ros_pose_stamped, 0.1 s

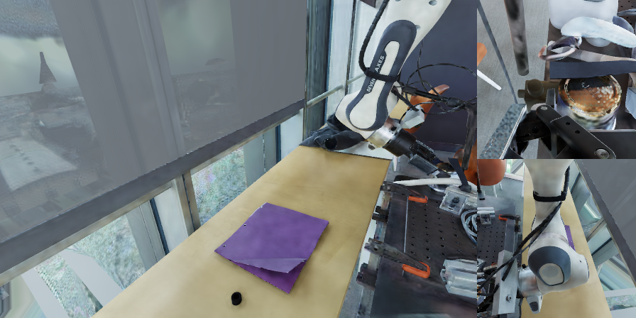R 232 -223 165, -86 -3 -51, -5 100 2, 74. Camera 316 579 517, 59 -70 -40, -79 -61 -9
pose: {position: {x: 0.2325, y: -0.2235, z: 0.1646}, orientation: {x: 0.024, y: -0.870, z: 0.005, w: 0.493}}
gripper: {position: 0.0743}

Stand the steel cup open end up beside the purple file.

pose: {position: {x: 0.2279, y: -0.2259, z: 0.1625}, orientation: {x: 0.022, y: -0.870, z: 0.016, w: 0.492}}
gripper: {position: 0.0747}
